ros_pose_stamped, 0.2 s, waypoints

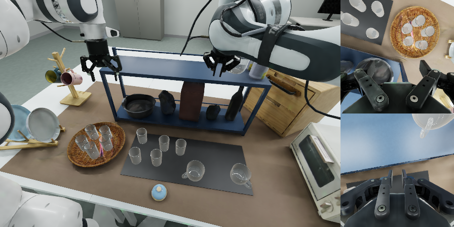R 567 -60 400, 34 -4 -94, -11 -99 0, 22. L 481 407 349, -16 -3 -99, -35 94 3, 88. Camera -36 26 700, 72 13 -68, 19 -98 2
right_pose: {position: {x: 0.5671, y: -0.0598, z: 0.4003}, orientation: {x: 0.984, y: -0.054, z: 0.172, w: 0.012}}
right_gripper: {position: 0.0223}
left_pose: {position: {x: 0.4806, y: 0.4067, z: 0.3490}, orientation: {x: 0.180, y: -0.981, z: 0.001, w: 0.080}}
left_gripper: {position: 0.0876}

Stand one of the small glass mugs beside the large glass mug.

right_pose: {position: {x: 0.5136, y: -0.0469, z: 0.3385}, orientation: {x: 0.976, y: -0.127, z: 0.175, w: 0.024}}
right_gripper: {position: 0.0224}
